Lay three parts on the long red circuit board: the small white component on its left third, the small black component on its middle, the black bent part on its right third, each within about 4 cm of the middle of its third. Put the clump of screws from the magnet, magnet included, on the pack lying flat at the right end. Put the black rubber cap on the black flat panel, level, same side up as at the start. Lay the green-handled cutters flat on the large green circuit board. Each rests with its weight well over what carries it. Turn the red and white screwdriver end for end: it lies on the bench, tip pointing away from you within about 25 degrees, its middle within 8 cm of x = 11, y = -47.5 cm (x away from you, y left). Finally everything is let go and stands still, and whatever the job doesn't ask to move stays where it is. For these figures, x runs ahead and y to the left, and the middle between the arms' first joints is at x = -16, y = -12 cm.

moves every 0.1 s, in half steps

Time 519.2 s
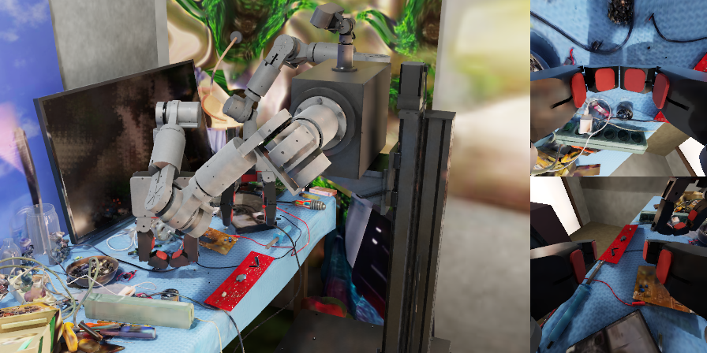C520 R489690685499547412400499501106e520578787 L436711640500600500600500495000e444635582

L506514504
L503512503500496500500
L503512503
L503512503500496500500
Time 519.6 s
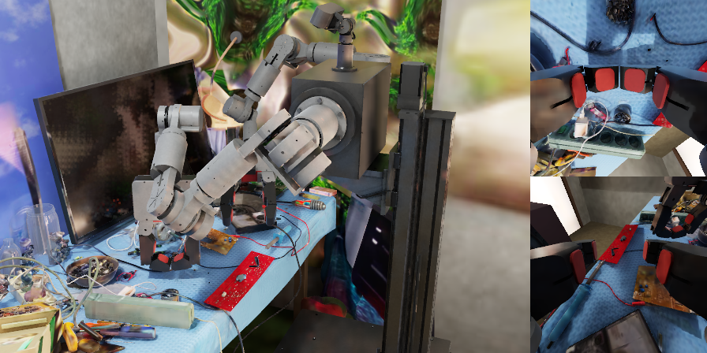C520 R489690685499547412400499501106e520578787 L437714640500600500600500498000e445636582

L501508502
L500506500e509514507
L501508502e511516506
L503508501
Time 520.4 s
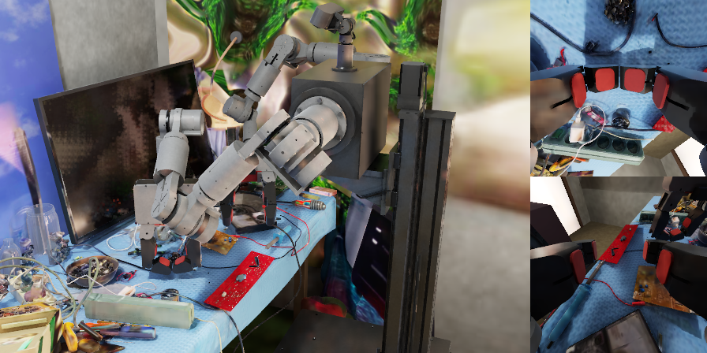C520 R489690685499547412400499501106e520578787 L438716641500600500600500499000e447639583

L500506500
L500506500
L500504500
L500504500e509512505
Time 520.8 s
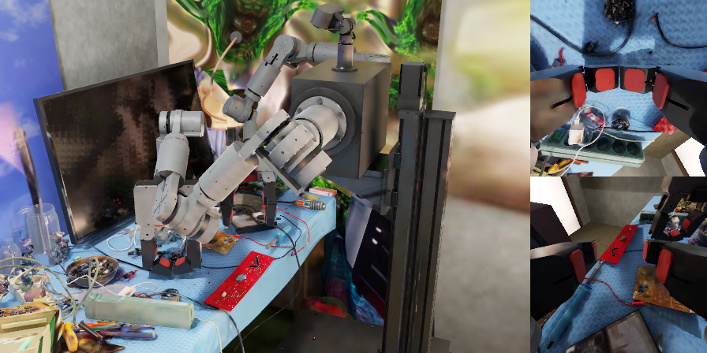C520 R489690685499547412400499501106e520578787 L438717641501600500600499499000e447640583

L500504500e509512507
L500504500
L500506500
L500506500
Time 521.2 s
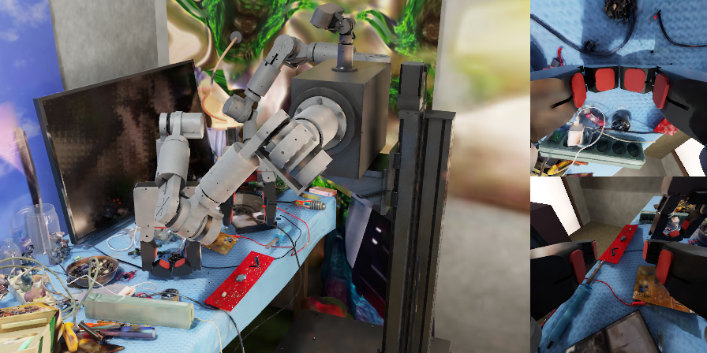C520 R489690685499547412400499501106e520578787 L437718641500600500600500499000e448641583

L500504500
L500504500
hold
hold
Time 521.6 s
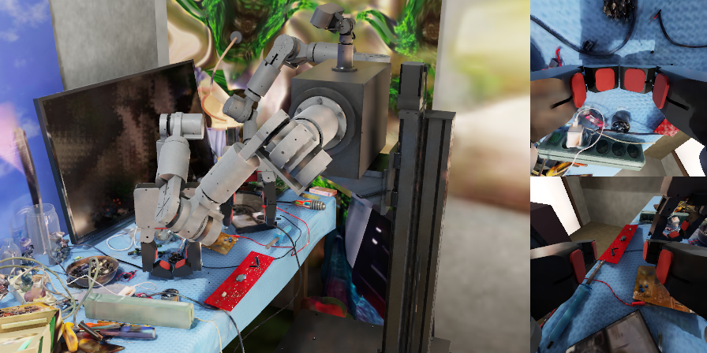C520 R489690685499547412400499501106e520578787 L438719641500600500600500499000e449642583

hold
hold
hold
L500502500
L500504500
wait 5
L500502500
hold
hold
hold
hold
L500502500
L500504500
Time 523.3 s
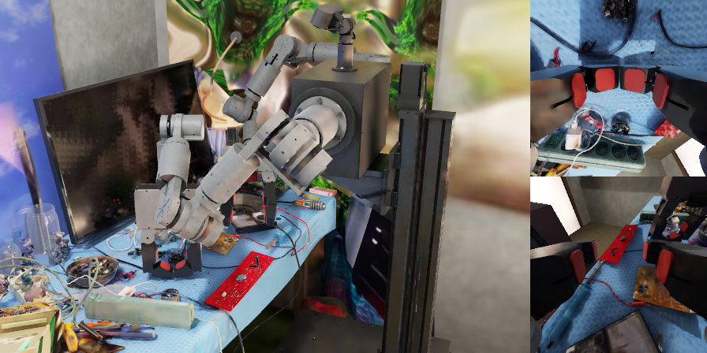C520 R489690685499547412400499501106e520578787 L438720642501600500600499499000e449642583

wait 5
L500502500
hold
hold
hold
hold
L499502498
L499504498
hold
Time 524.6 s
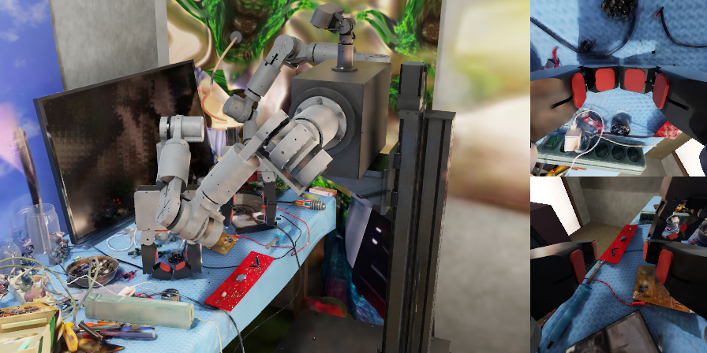C520 R489690685499547412400499501106e520578787 L438721641501600500600499499000e449643583

hold
hold
hold
hold
L501502502
L501504502
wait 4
L500498500
L500496500
L498498496
L498500494500504500500
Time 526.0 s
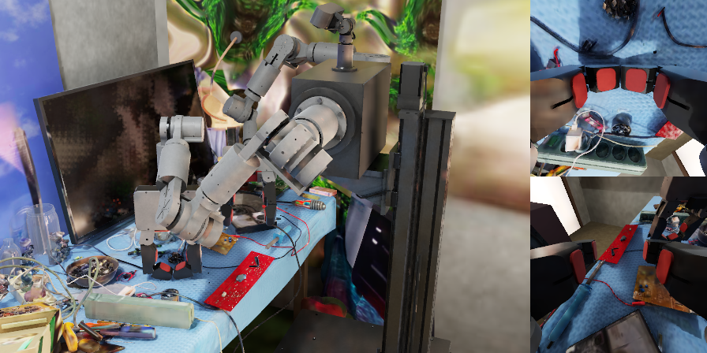C520 R489690685499547412400499501106e520578787 L437721641500600500600500498000e449643583

L495500493
L495500493500504500500
L496500495e504508500
L495500493500502500500e507508501
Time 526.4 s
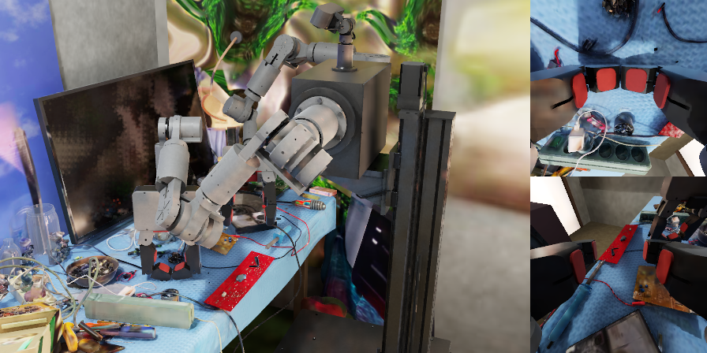C520 R489690685499547412400499501106e520578787 L437721641500600501600500496000e449643582

L497500493
L498500494500504500500
L498500494
L498500494
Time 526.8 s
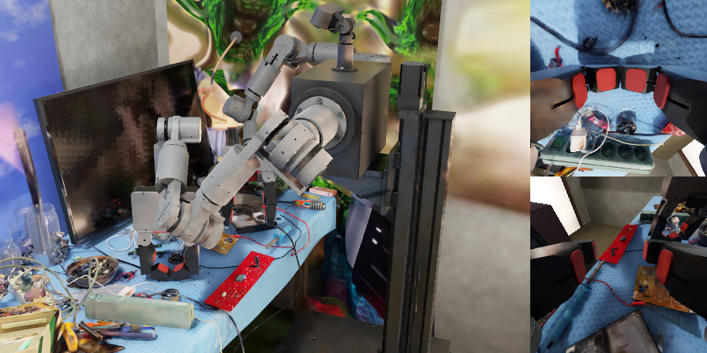C520 R489690685499547412400499501106e520578787 L436721640500600501600500494000e449643581

L496500495500502500500
L497500497
L499500498
L498500496498502501500
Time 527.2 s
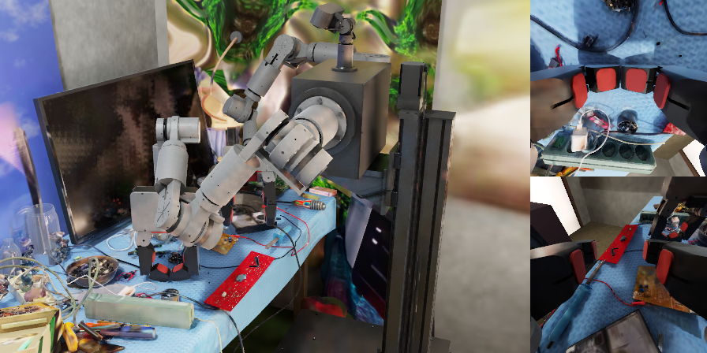C520 R489690685499547412400499501106e520578787 L436721639501600501600500493000e449643580

L496500495
L496500495
L496500495500502500500
L498500494
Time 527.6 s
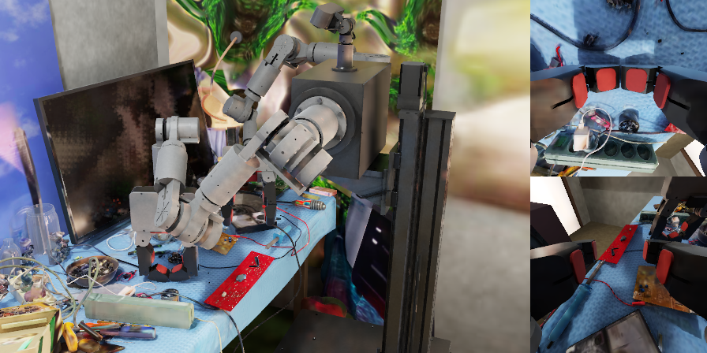C520 R489690685499547412400499501106e520578787 L435721638500600501600500491000e449643580

L498500496
hold
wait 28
L496500495500504500500
L494500490500508500500
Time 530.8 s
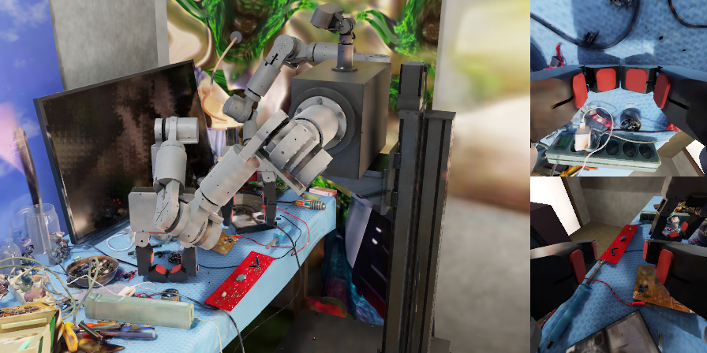C520 R489690685499547412400499501106e520578787 L435721638500600500599500490000e449643579

L490500487500508500500
L489500485500508500500
L490500487500508500500
L491500489500506500500
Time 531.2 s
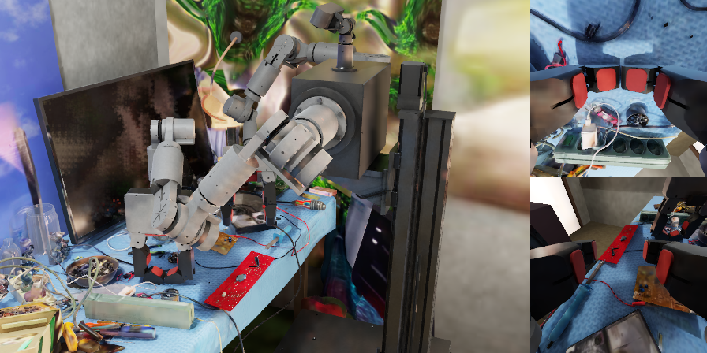C520 R489690685499547412400499501106e520578787 L433721635500600500599500484000e448642576

L495500493
L495500493500504500500
L494500491
L494500491500504500500
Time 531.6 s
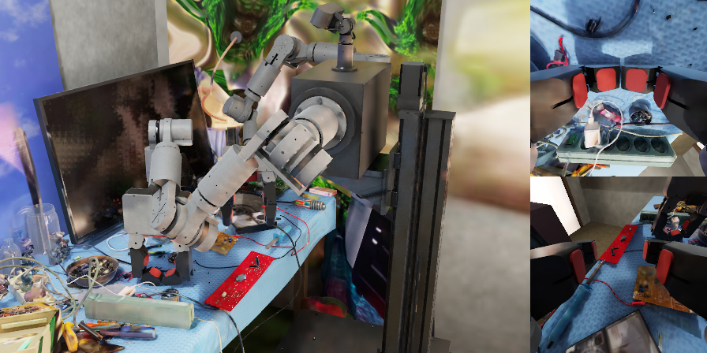C520 R489690685499547412400499501106e520578787 L432721633500600500598500481000e447642575

L494500491500504500500
L495500493500504500500
L495500493500504500500
L495500493
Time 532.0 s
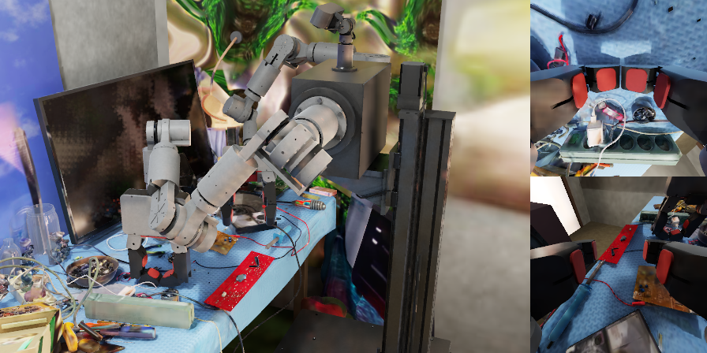C520 R489690685499547412400499501106e520578787 L430721632501600501598500478000e447641573

L496500495500504500500
L496500495
L496500495
L497500497500502500500
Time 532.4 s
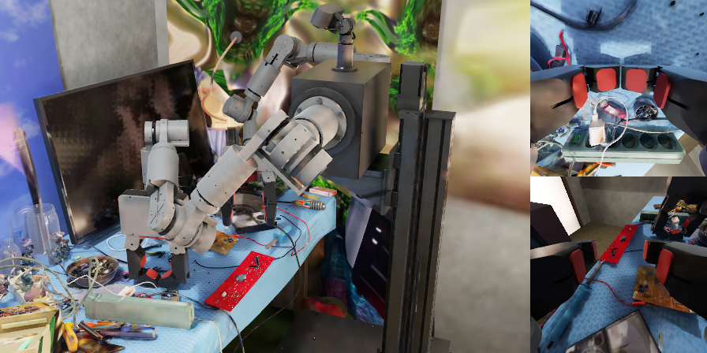C520 R489690685499547412400499501106e520578787 L430721631501600501597500477000e447641572

L497500497
L498500496500504500500
L496500495
L496500495
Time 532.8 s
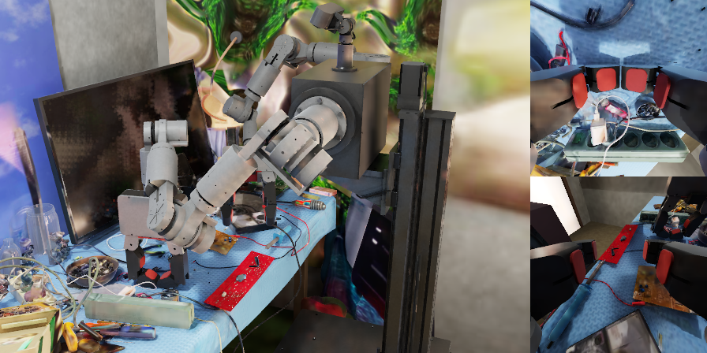C520 R489690685499547412400499501106e520578787 L429721630501600501597500475000e447641571

L496500495500502500500
L498500494
L498500494500502500500
L496500495
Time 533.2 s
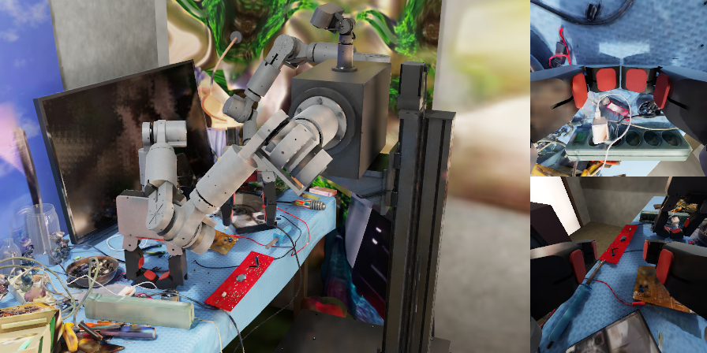C520 R489690685499547412400499501106e520578787 L428721629501600501596500473000e446640570

L497500499500502500500
hold
hold
hold
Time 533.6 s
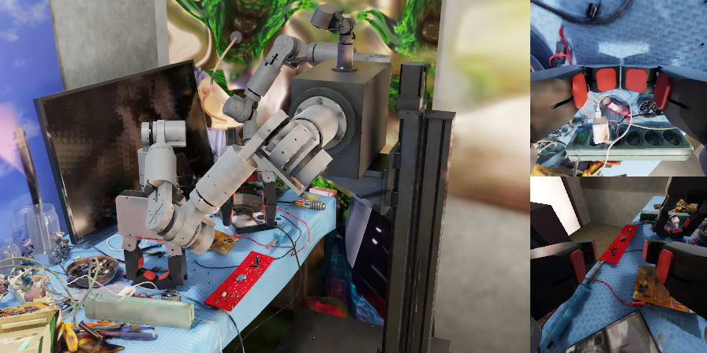C520 R489690685499547412400499501106e520578787 L428721629501600501596499473000e446640570

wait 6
L498500496
L497500493
L498500494
hold
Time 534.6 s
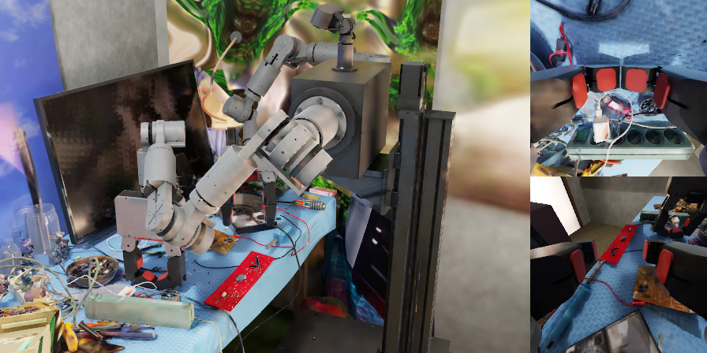C520 R489690685499547412400499501106e520578787 L428721628501600501596500473000e446640569

L500496500
L500490500
L500480500
L500474500
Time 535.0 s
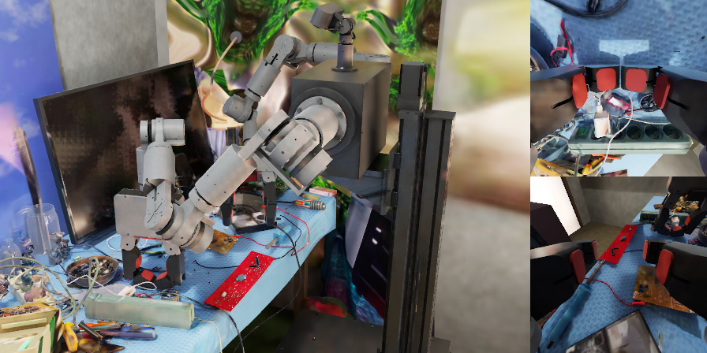C520 R489690685499547412400499501106e520578787 L427719626500600499596499473000e446639570

L502472504502500499500
L502472506504502498500
L500472506506502498500
L501472508
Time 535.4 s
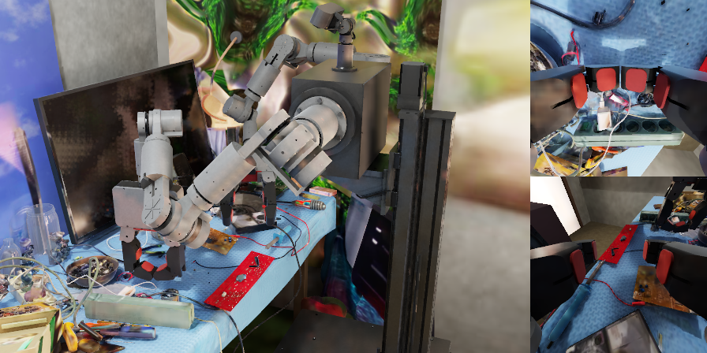C520 R489690685499547412400499501106e520578787 L428713628502600502596499472000e444637570

L503472507506500500500
L502482504e494488490
L501482502504500498500
L502474504
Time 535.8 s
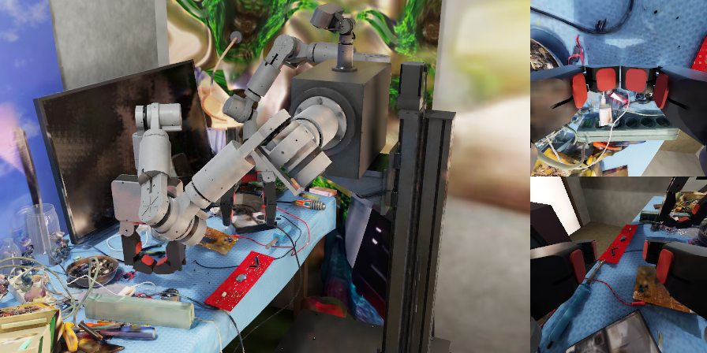C520 R489690685499547412400499501106e520578787 L428708628502600505596499472000e443635568

L501470508506500498500
L500472506506500498500
L502472506506500498500
L502476506
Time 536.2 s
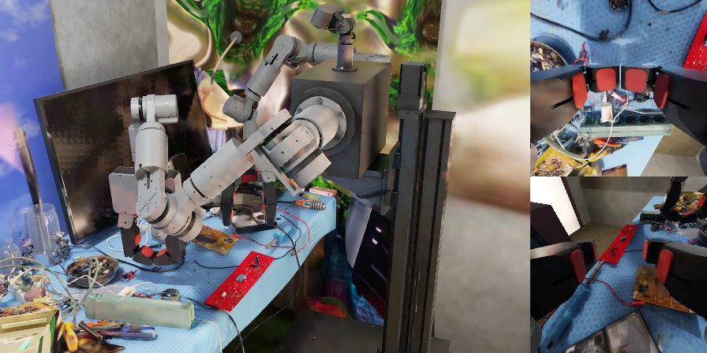C520 R489690685499547412400499501106e520578787 L428702630504600509596499472000e442632568

L502488504e493484492
L500496500e494488491
L498498501
hold
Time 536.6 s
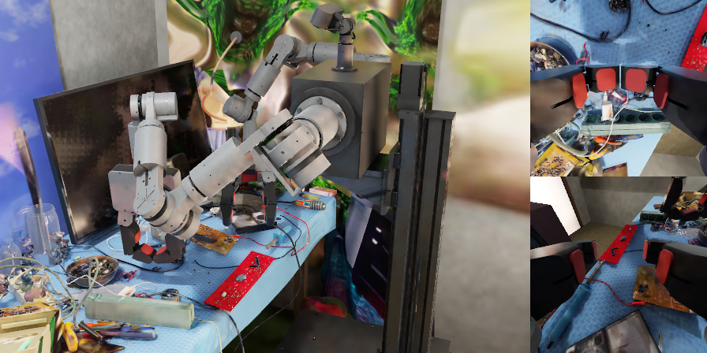C520 R489690685499547412400499501106e520578787 L428701630504600509596499472000e442631566

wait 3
L503494512514500497540
L505488522525500492540
L503492514520500492540
L504492516522500491540
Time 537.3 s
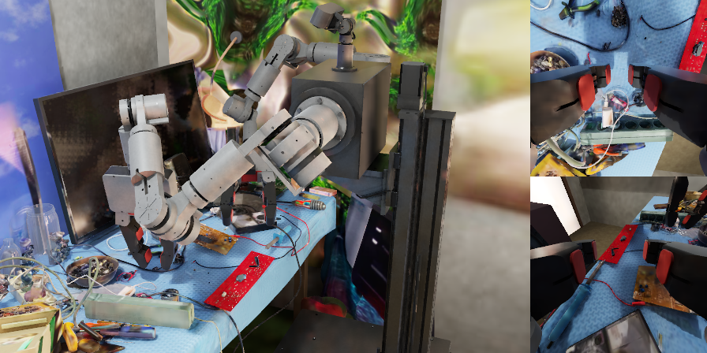C520 R489690685499547412400499501106e520578787 L429699633509597523596498472067e444633560

L506490521527500491540
L505492517521498494530
L505494517521498494515
L505492522527500491500
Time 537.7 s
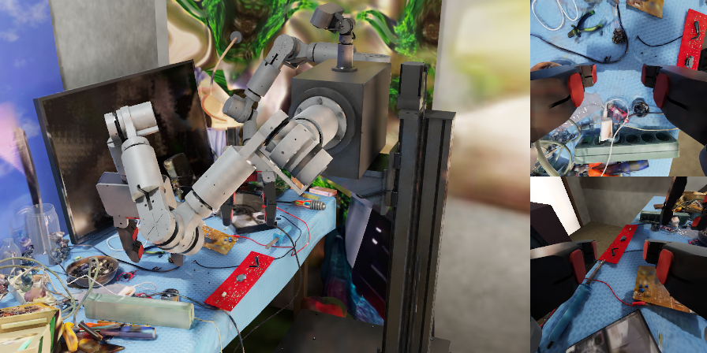C520 R489690685499547412400499501106e520578787 L429697637513592538596498472106e447637552

L504494516520500492500
L505496517520500492500
L507496523529500491500
L506498515521498494500
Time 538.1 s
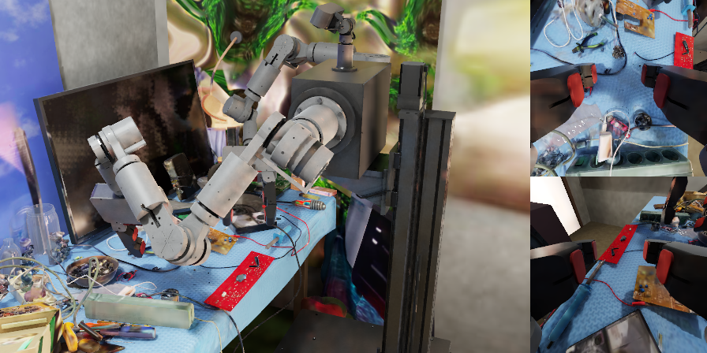C520 R489690685499547412400499501106e520578787 L430696642519581555596497472106e454644546

L507500517517498495500
L506500526523498493500
L505498524521498494500
L505500522519498494500
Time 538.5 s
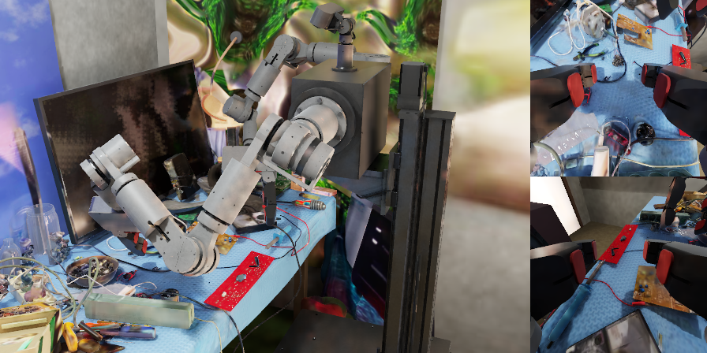C520 R489690685499547412400499501106e520578787 L431696646521572567596497473106e460649543

L507504523520500496500
L506504521520498496500
L505502517516498496500
L504504516514500497500
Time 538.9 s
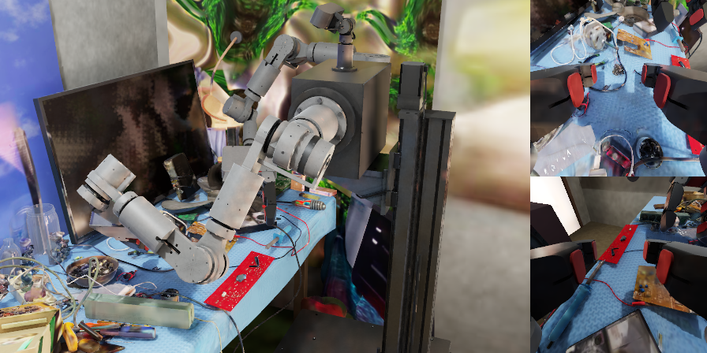C520 R489690685499547412400499501106e520578787 L432696650522562576596499473106e466654543

L502504516512500497500
L502504516512498497500
L503504514512498497500
L505504511510500498500
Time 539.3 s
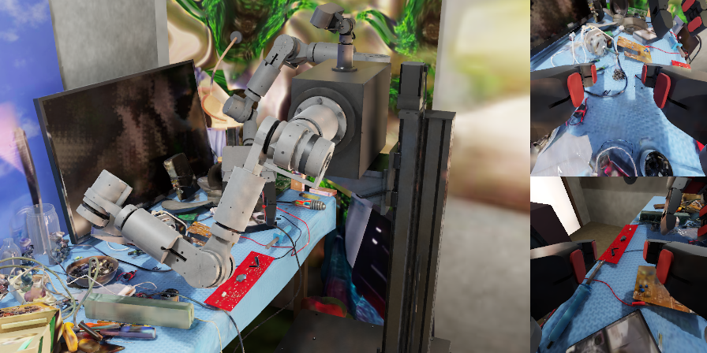C520 R489690685499547412400499501106e520578787 L433697653522555581597499474106e469657544

L503502512508500499500
L501502508506500500500
L502502506506500498500
L503502507507498497500
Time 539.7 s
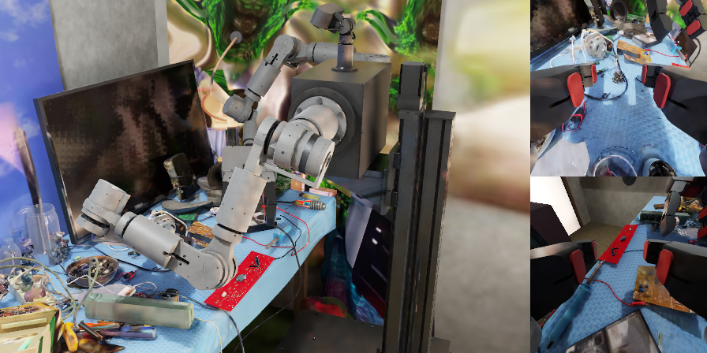C520 R489690685499547412400499501106e520578787 L433698655523550583597499474106e471659545

L501502508508498499500
L501504508
L500502506504500498500
L500500506506500498500
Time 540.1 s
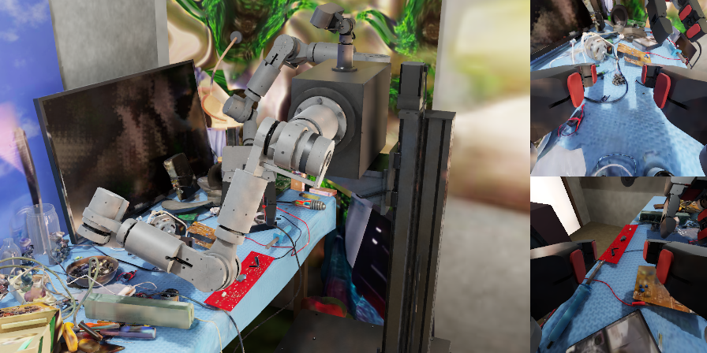C520 R489690685499547412400499501106e520578787 L433698656523547585597499475106e473660545

L502502506
L502502506504500500500
L502502504
L502500504504500498500
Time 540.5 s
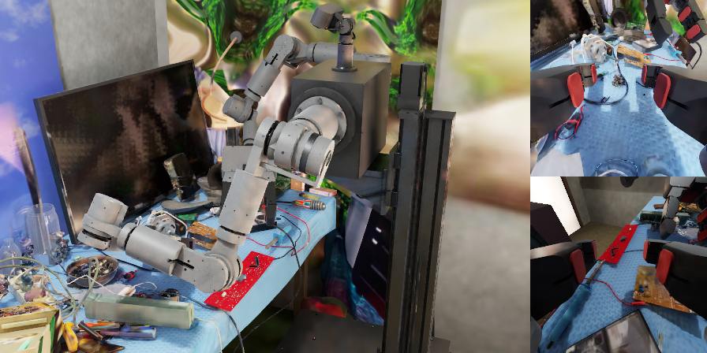C520 R489690685499547412400499501106e520578787 L434698657523544587597500474106e474661546

L500500504
L500502504504500500500
L502502506
L502500506504498498500
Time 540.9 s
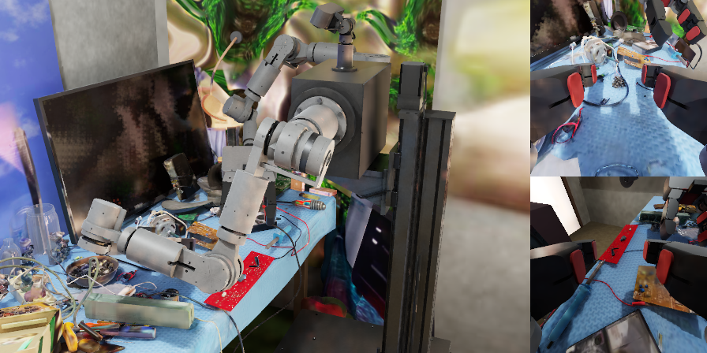C520 R489690685499547412400499501106e520578787 L434699658523542588597500474106e474661547

L500502504
L502502504504500498500
hold
hold
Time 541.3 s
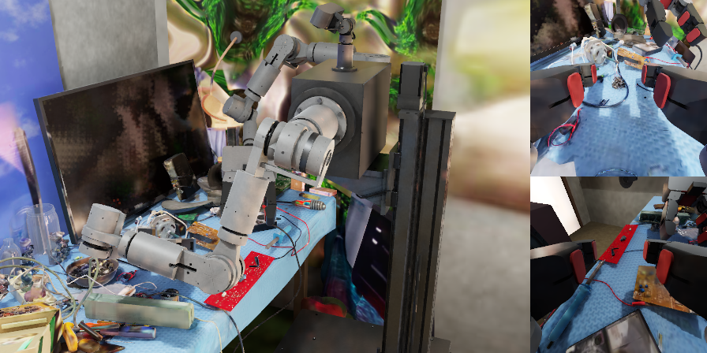C520 R489690685499547412400499501106e520578787 L434699659523540589597500475106e475662547

hold
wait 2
L500506506503498501500
L500510511
L500510511502496499500
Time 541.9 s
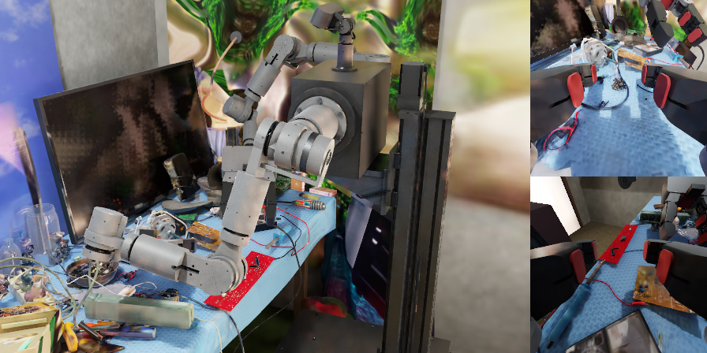C520 R489690685499547412400499501106e520578787 L434700661522538590597500476106e476663548

L499510509
L501510508502498499500
L499508507504498498500
L500506504
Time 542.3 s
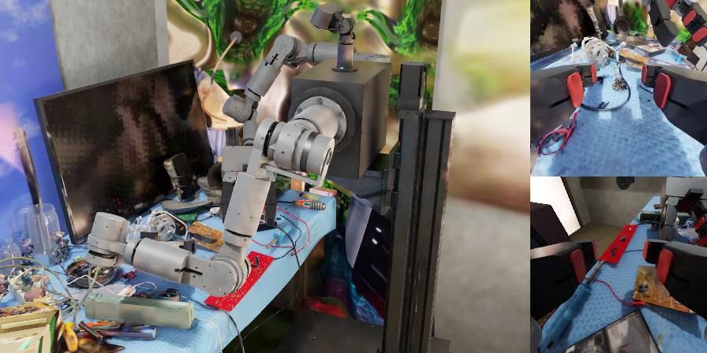C520 R489690685499547412400499501106e520578787 L434702662521537591598500478106e478664549

L500506504
L500506504500498500500
L500504504
L502504504502498499500
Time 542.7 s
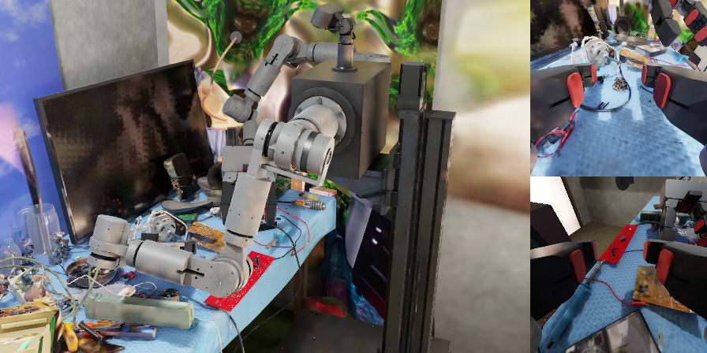C520 R489690685499547412400499501106e520578787 L434702663520536591598500479106e479665549

L500504504
L500506504
L500504504
L502504504500498500500
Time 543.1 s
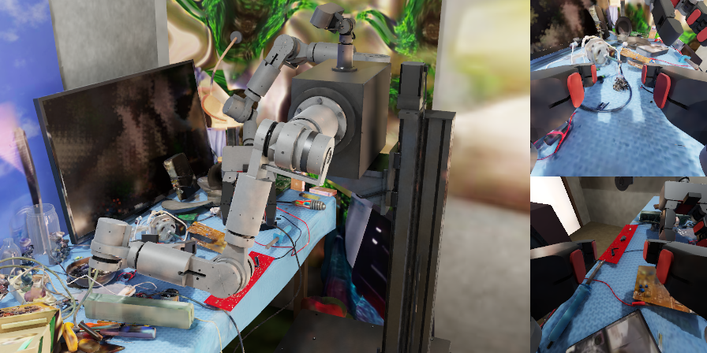C520 R489690685499547412400499501106e520578787 L434703664519535592598500480106e480666550

hold
L501504502
L499502503
L499502503502498499500
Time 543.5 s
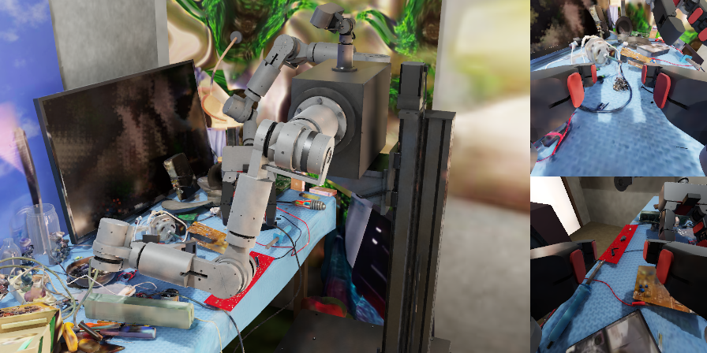C520 R489690685499547412400499501106e520578787 L434704664518535592598500480106e481666550

L499504503
L499504503
L499504503
L502504504
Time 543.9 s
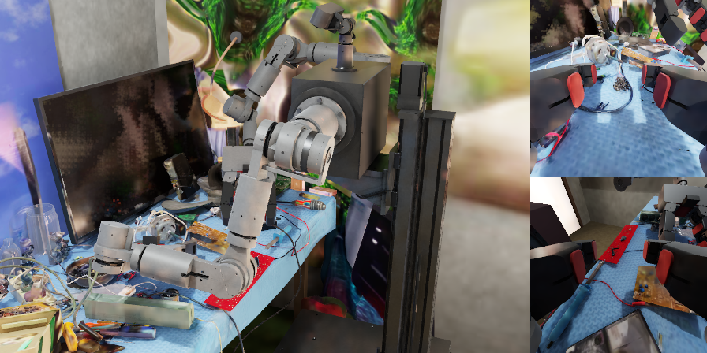C520 R489690685499547412400499501106e520578787 L434704665518535592598500481106e481667550

L500504504502498499500
L499502503
hold
hold
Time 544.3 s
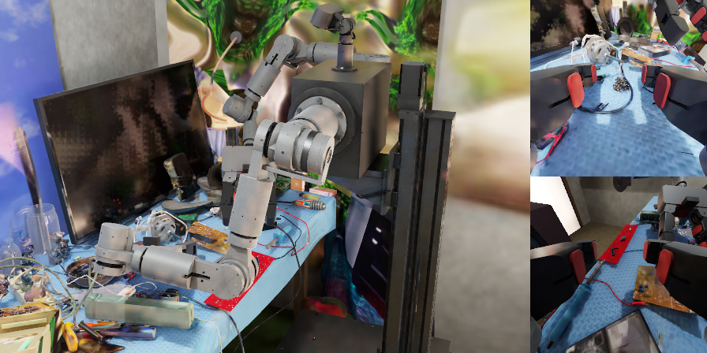C520 R489690685499547412400499501106e520578787 L434705665517534592598500482106e482667551

hold
L500508500500500500470
L500516500501500502470
L500516500500500500513
L500514500
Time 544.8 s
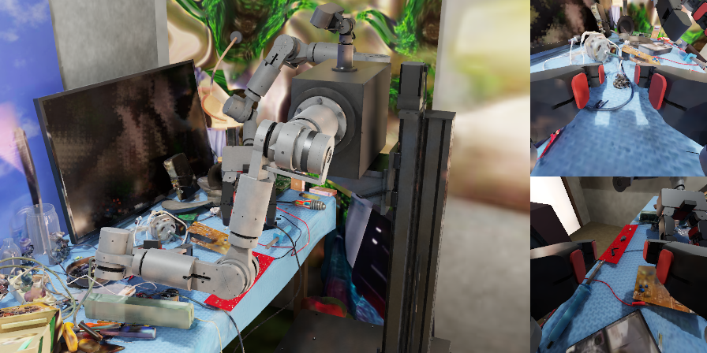C520 R489690685499547412400499501106e520578787 L434708665517534593598500482072e482667551

L494508500
L487502501500500500510
L484500504
L486500503
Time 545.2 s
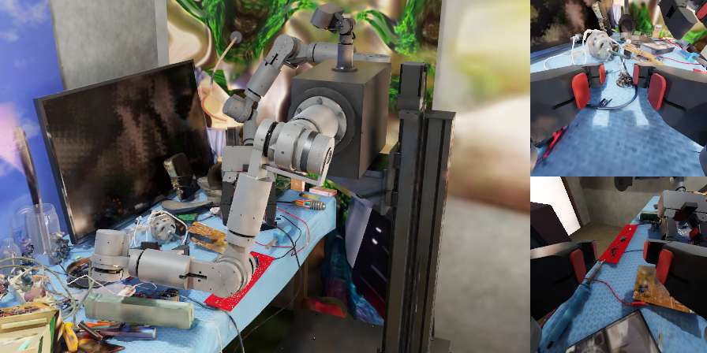C520 R489690685499547412400499501106e520578787 L432709666517534593598499482076e480666552

L492498501501500502506
L492498501
L492500501
L492500501500500500505
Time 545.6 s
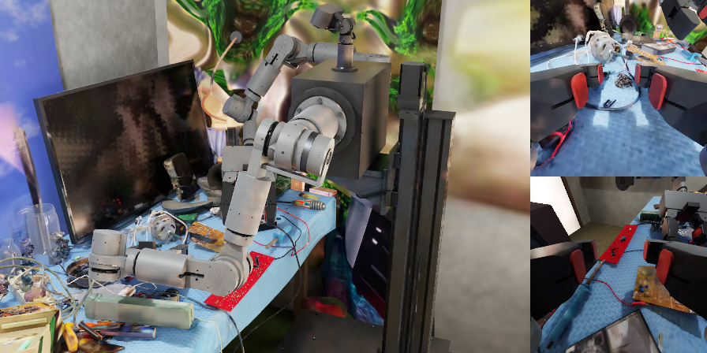C520 R489690685499547412400499501106e520578787 L430708666517533593598500482074e479666552

L492500501
L493502503498500501506
L493502503
L494502500
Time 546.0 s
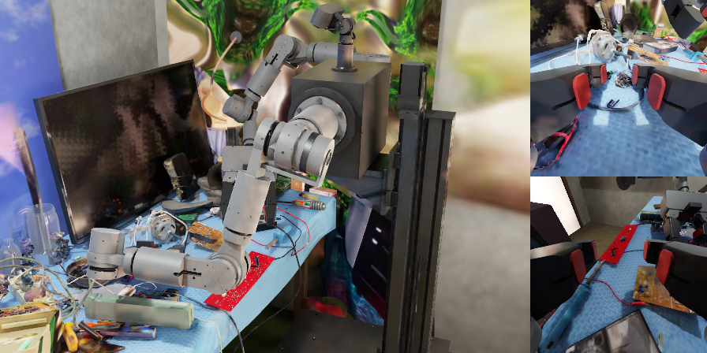C520 R489690685499547412400499501106e520578787 L429709667517534592598500482072e477665553

L497502499500500500510
L500504500
L500506500
L500506500500500500511
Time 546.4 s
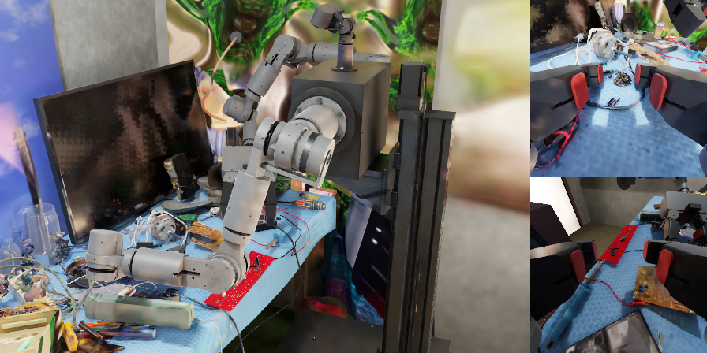C520 R489690685499547412400499501106e520578787 L429710666517534592598500482077e477665553

hold
L500504500
L500504500500500500509
L500504500
